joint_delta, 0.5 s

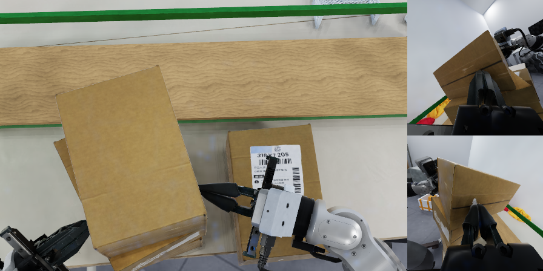R joints -24 -48 -2 -46 50 29 36, 219 -10 246, 25 97 0, 94 -24 26, 0. L joints 18 29 31 -39 -41 -19 -58, 172 132 241, 51 -79 35, -62 -62 -48, 0. Camera 79 -10 912, 30 0 -95, 2 -100 0

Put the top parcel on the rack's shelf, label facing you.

R390448487497645543463500 L479579542441450573562500
